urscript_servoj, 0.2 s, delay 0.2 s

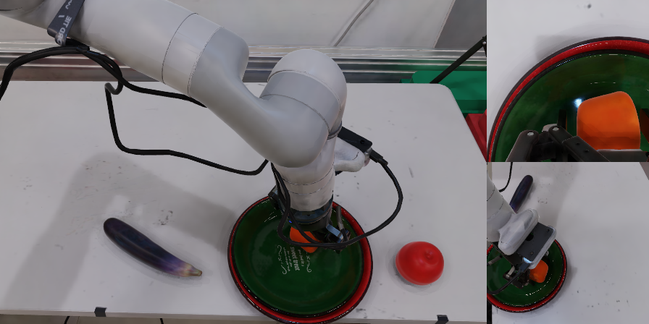R joints -138 -85 -20 -103 -74 -71 77, 480 -131 30, 25 -6 -97, -22 -98 0, 74. Camera 141 -191 627, 55 31 -77, 48 -88 -1
servoj([-2.4103, -1.4891, -0.3424, -1.7895, -1.2978, -1.2429, 1.3435])
rq_move(41)

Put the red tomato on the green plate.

servoj([-2.3128, -1.4992, -0.2573, -1.7349, -1.1684, -1.3393, 1.3032])
rq_move(36)
